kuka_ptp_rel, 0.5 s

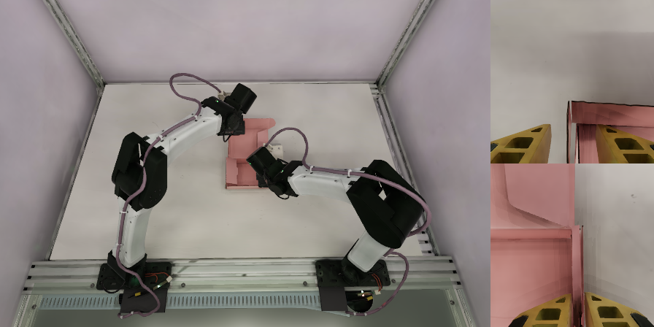R joints 45 98 51 -16 24 37, 310 -91 40, 58 1 -81, 2 -100 1, 7. L joints -37 122 104 -46 -23 -35, 446 49 112, 54 8 -84, 5 -100 -6, 29. Camera -112 -3 852, 49 -1 -87, -1 -100 0

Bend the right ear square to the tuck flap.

R: GRIP(3.6)
L: PTP_REL {A1 0.07, A2 0.00, A3 0.28, A4 -0.14, A5 0.13, A6 0.10}
L: GRIP(30.1)
